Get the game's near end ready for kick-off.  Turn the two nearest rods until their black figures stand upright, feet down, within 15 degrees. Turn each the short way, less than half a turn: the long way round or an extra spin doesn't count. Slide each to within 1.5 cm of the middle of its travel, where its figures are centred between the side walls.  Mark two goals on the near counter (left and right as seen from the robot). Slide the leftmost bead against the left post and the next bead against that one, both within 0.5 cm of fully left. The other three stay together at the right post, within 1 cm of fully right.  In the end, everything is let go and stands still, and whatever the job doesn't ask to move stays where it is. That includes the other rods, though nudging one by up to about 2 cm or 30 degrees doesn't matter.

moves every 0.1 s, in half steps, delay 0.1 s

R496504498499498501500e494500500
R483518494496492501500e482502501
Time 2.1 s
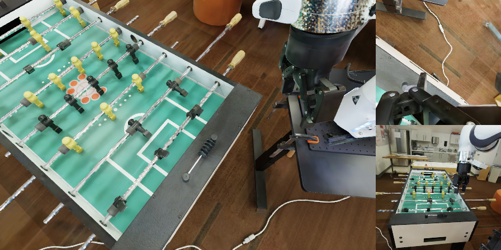C563 R549582299520596479505478403088e650501342

R463540491490482504500e460502502
R440570483486472508500e434506500
R420600480483464511500e408512494
R407628475483458514500e390520483
R400650477485452517500e379528469
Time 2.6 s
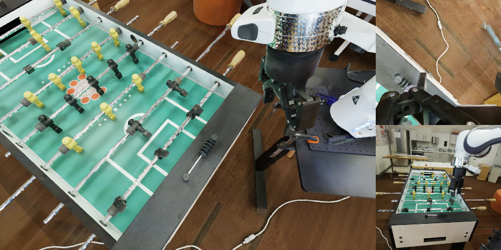C563 R541594298519595477522473406088e641502341

R399666484491448520500e375538451
R397674494498444521500e380546432
R399670505507442524500e391554416
R401658515514440529500e406558405
R403640526518440530500e424560401
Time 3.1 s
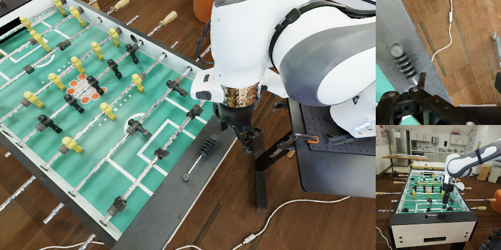C563 R525627299514597483555478420088e623509331

R409614532522444529500e441558404
R417586532523450527500e457554411
R429558527519458523500e473544426
R446532516514468517500e484532446
R463514508508480511500e491520467
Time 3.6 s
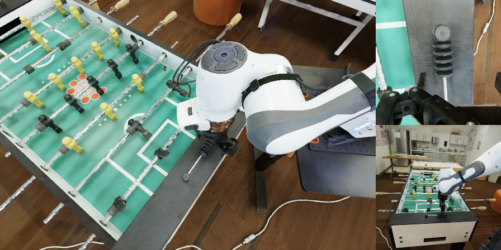C563 R514644305503600499578497438088e614517318

R474502502503490509500
R480496500500494506500
R484494498498496504500
R486494497
R489496497
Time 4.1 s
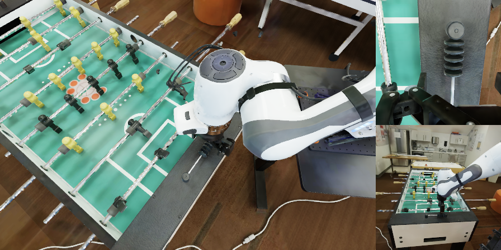C563 R512645306501600501580499441088e613519315

R489498497
R489498497
R489498497
R489498497
R489498497
R492498497
R494500497
R497500497
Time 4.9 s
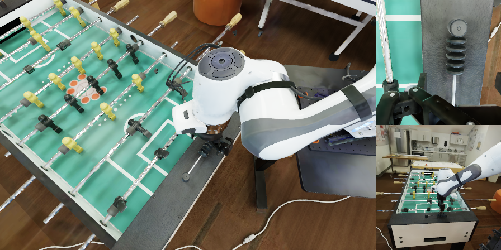C563 R510644306501600500581499441088e613519315

hold
hold
hold
hold
hold
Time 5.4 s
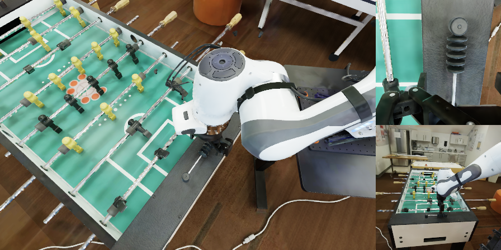C563 R510644305500600500581500442088e613519315

hold
R504524499500500500469
R507548496500502500469
R507566496500502500471
R509578495500500500481
R507568496500500500490
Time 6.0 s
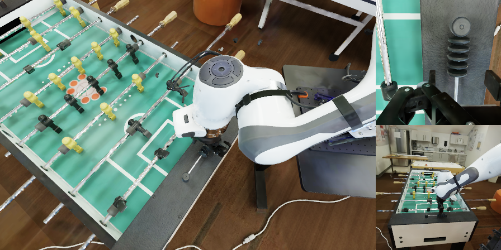C563 R510651305500600500581500441057e611522313

R506554497
R504530499
R503512497
R503502497
R502498496
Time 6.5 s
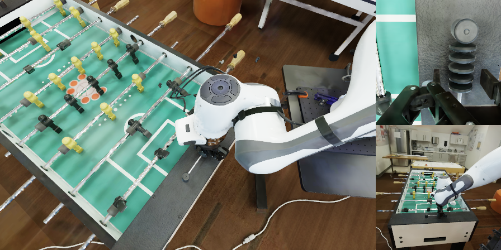C563 R511658305499600502581501441057e608525310

R502498496
R503496494
R503496494
R503496494
R503496494
R503496494
R503496494
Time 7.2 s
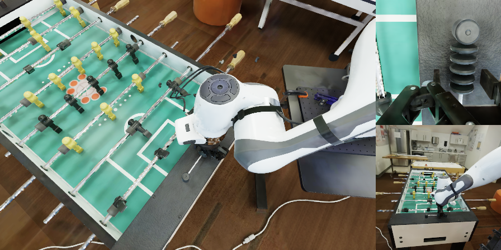C563 R511658306499600501581501441057e608525310

R503494494
R504494496
R503492497
R503494497
R504494499
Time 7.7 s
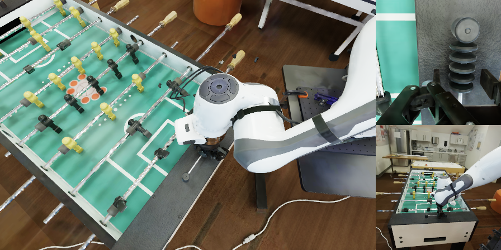C563 R510658305499600500581501441057e608525311

R504494499
R504494499
R506494497
R506496497
R504496499
R506496500
R506498500
R506498500
R506498500
R506498500500500500460
R506496500500500500460
R506496500500500500460
R506498500500500500460
R506498500500500500466
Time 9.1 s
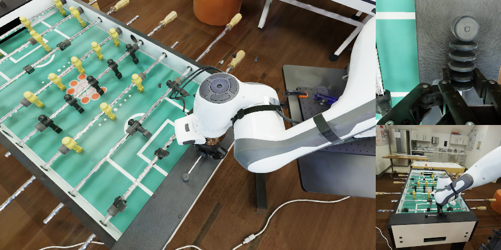C563 R510658305499600500581501441033e608525311

R506498500500500500468
R506498500500500500468
R506498500500500500468
R506498500
R506498500
R506498500
R506498500
R495498486
R484498471
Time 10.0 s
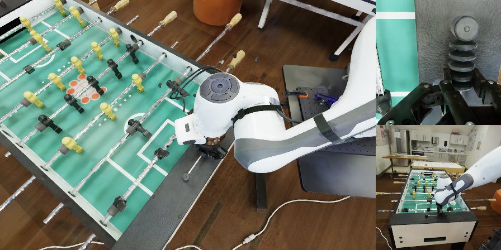C563 R510658305499600500581501441033e608525311

R467498448
R449498424
R437498408
R434498402
R440498411
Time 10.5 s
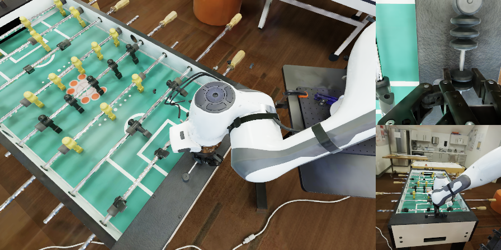C563 R504658296497600499581502441033e606528309

R445498420502500493490
R462498440502502493490
R474498458502502493490
R485498473502502493490
R485498473
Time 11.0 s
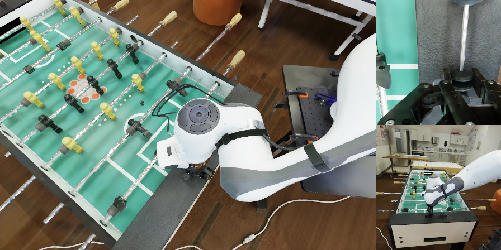C563 R499658290498600500581501442033e603533306

R485500473
R485500473
R485500473
R485500473
R492500483500502497521
R499500493501502499521
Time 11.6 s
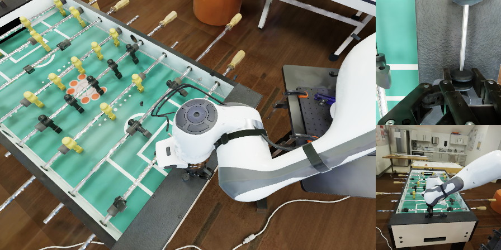C563 R499658290499600500581500442033e602533306

R499500493501502499521
R499500496501502499514
R505468509501502499509
R510438519
R527402549501516499500
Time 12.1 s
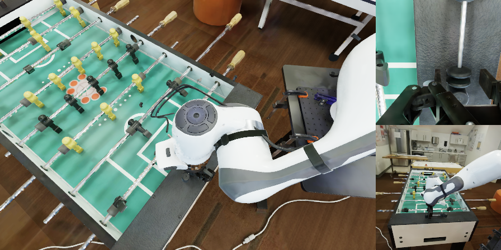C563 R499656288499600498581500442058e604531307

R545380579503530497500
R570386616500554497522
R589402639496570498522
R599436649486580500520
R600462648477586502510
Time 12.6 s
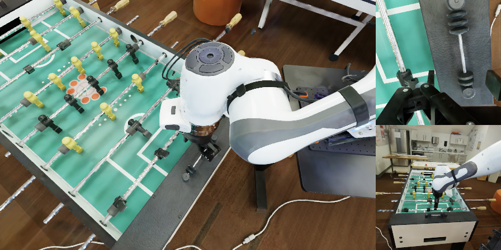C563 R505637307498600496559498420078e613519316

R593484635469588505500
R586494622462588506500
R577498612457588505500
R568498609456586503500
R559496607455586499500
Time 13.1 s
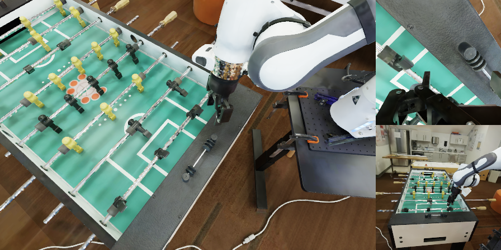C563 R520636332490597478510479403079e624508332

R551494606452586496500
R546492606451584492500
R543492606449582490500
R542492601445578486500
R539490598442576483500
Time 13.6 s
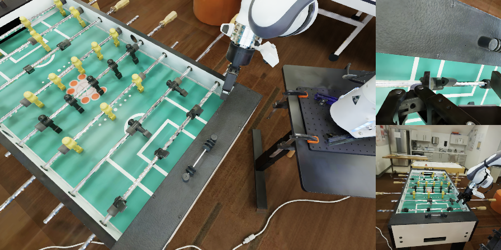C563 R530638352477587457461452422079e628505344

R536490601441574479500
R532494605438572476500
R529500611440568472500
R526508617438564468500
R521512624440560463500
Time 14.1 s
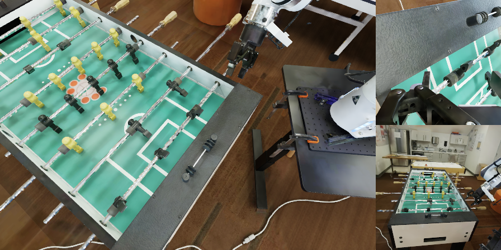C563 R540635369464568436429436472079e624507352

R520516628437556460500
R521522632436552456500
R523526633434548455500
R524530635432542452500
R524532635429538452500
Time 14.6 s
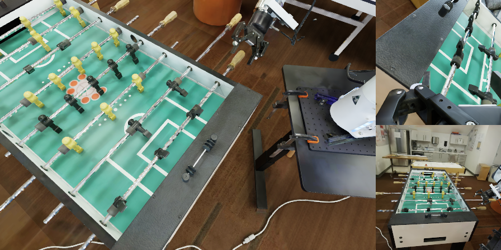C563 R547635390452546425416452525079e609518363

R528536639425534450500
R532540644422530450500
R538550652418524452500
R542560657415520451500
R539590648424510464500
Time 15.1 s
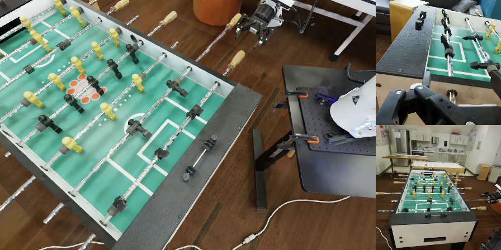C563 R555637415442521421419495558079e601540386

R540614634433504476500
R524636585451498489500
R512650541465492495500
R496640498477490497500
R484622471486488494500
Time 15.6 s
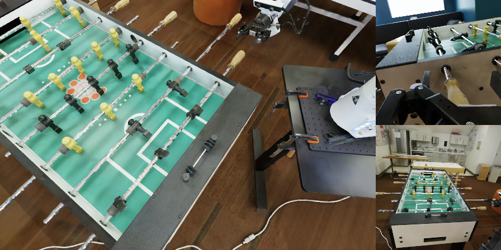C563 R560657432437501422423516562079e606567408

R481596463492488494500
R482576467494490494500
R490554481499492493500
R496540493500494492500
R500532500502496493500
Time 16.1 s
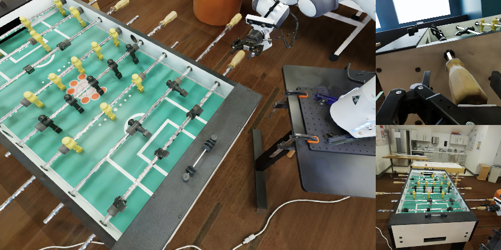C563 R557668426440497420421519558079e605578409

R503528503502498493500
R504528502502498493500
R504530502500498492500
R504530502500498492500
R504530502500498492500
R504530502500498492500
R504530502500498492500
R504526502499498493500
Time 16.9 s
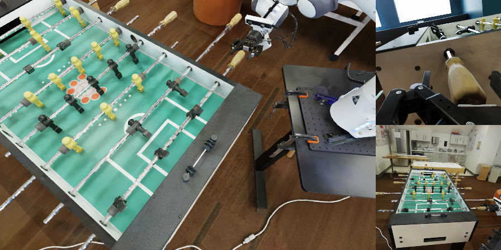C563 R557669426441498420421519558079e605579409

R503518500
R501510501
hold
hold
hold
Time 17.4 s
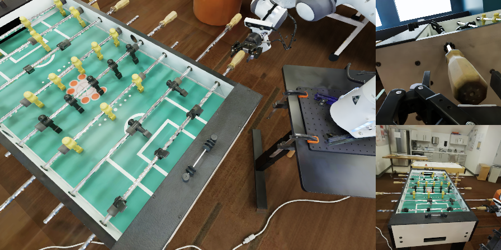C563 R558671426441499419421520558079e605581409

hold
hold
hold
hold
hold
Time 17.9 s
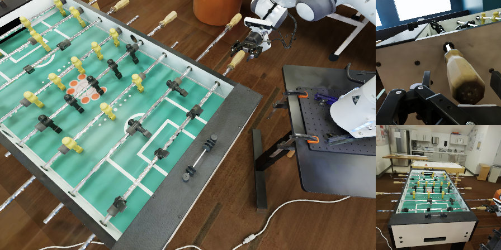C563 R558671426441499419421521558079e605581409

hold
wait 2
R501498499500500500460
R501498499500500500460
R501498499500500500460
R501498499500500500460
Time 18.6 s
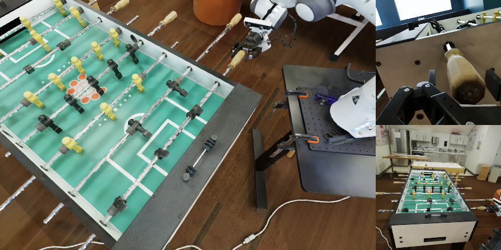C563 R558671426441500419421521557062e605581409

R501498499500500500460
R501498499500500500460
R501498499500500500462
R503496497499500501466
R503496497499500501466
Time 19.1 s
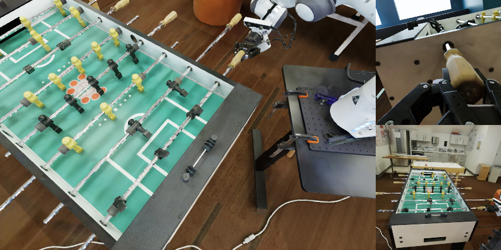C563 R557672426441500419421521558035e605581409

R503496497499500501466
R503496497
R503496497
R503496497
R503496497
R506496500511500517490
R508496506522500532490
R511496509534500550490
R515496513543500559490
R519496520548500568490
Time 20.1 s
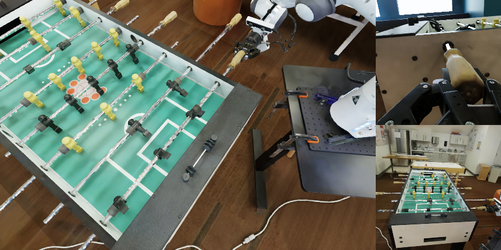C563 R557672426441500419419499559035e605581409

R522496523552500575490
R525496526556498579490
R526496527560498583490
R526496527562498588490
R526496525563496589490
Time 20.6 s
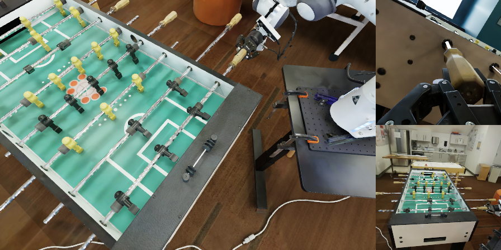C563 R560672430440501420434444549035e607582411

R525498523565496591490
R525498520566494592490
R525498520567494593490
R525498520567494593490
R525498520567494591490
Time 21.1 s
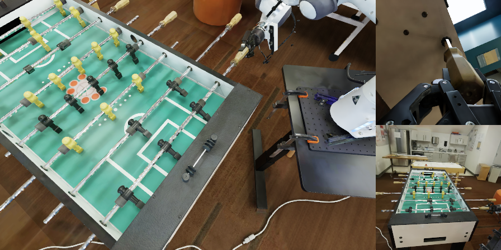C563 R562671434439500421472406521035e611583413

R525500520566494589490
R524500519565494585490
R525500518563494583490
R521502513561494578490
R520502512558494575490
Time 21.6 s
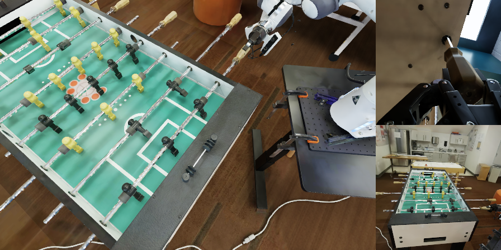C563 R564671437439499421528406479035e615585415

R515502507554494568490
R514502506550494563490
R513502505534494545490
R513502505523494527490
R513504505514496514490
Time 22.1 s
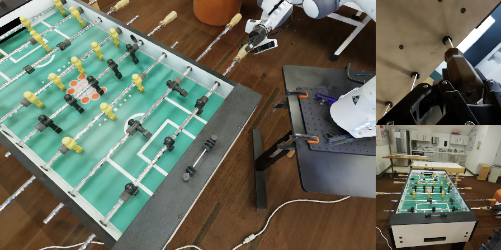C563 R565671437439499420555427459035e616585416

R511504503510496510490
R511504503508496509490
R511504503507496507490
R511504503507496507490
R511504503507496507490
